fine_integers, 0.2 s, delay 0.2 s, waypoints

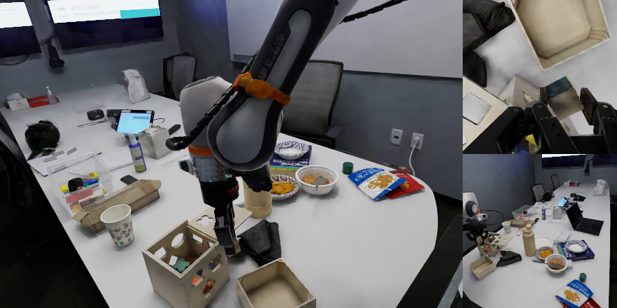R 417 253 177, -11 1 -99, -73 67 9, 40. Camera 37 523 613, 71 -56 -43, -65 -75 -10
41749,25296,17675,12282,-27852,-856,3965

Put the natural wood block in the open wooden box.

34971,20919,16839,11273,-27936,-490,31
